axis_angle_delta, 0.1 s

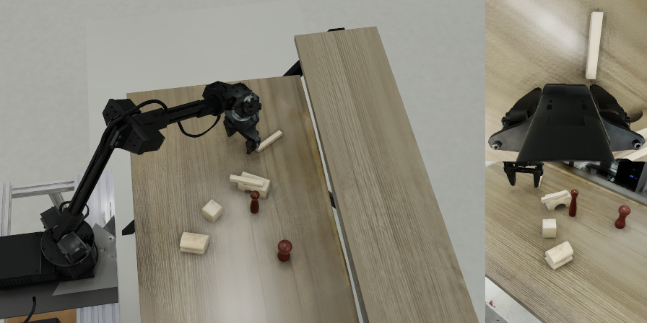R 356 213 32, 0 0 -100, 55 -83 0, 50. Camera 241 -554 1196, 8 52 -85, 99 -15 0

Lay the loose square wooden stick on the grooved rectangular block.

position: 0.2 0.1 0.2; rotation: 0.81 -0.58 0.12 0.4
